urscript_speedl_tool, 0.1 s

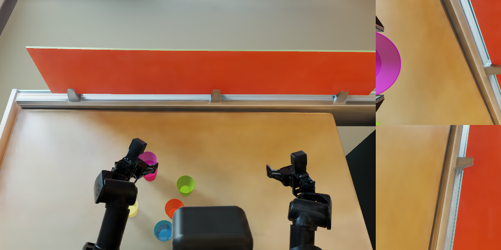R 391 1163 499, -22 56 80, 96 -2 28, 107. L -132 1175 505, 41 70 59, 82 0 -57, 77. Camera 1337, 2 87 49, 100 -2 0

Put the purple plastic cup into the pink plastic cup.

speedl(in_tool([0.000, 0.000, 0.000, 0.00, 0.00, 0.00]), a=5) # right
rq_move(0) # right
speedl(in_tool([-0.092, 0.001, 0.090, 0.00, 0.00, 0.00]), a=5) # left
rq_move(111) # left
